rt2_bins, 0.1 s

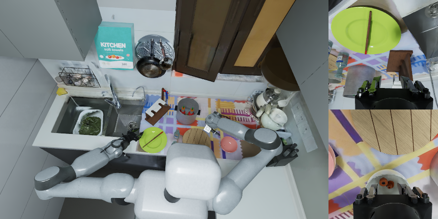R 575 -304 96, 37 -20 -91, 50 87 1, 45. L 437 238 171, 71 -41 -57, 50 87 0, 45. Camera -89 42 1349, 52 3 -85, 9 -100 2

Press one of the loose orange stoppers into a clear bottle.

0 129 126 127 127 127 128 123 128 128 128 128 128 128 123
